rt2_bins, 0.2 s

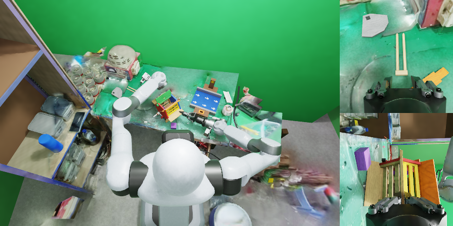R 503 -65 95, 44 90 0, 1 0 100, 6. L 707 208 46, 27 44 -85, 86 -52 0, 42. Camera -128 30 1247, 48 -2 -88, -2 -100 1

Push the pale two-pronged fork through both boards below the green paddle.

0 132 125 128 129 129 136 255 128 128 128 128 128 128 132
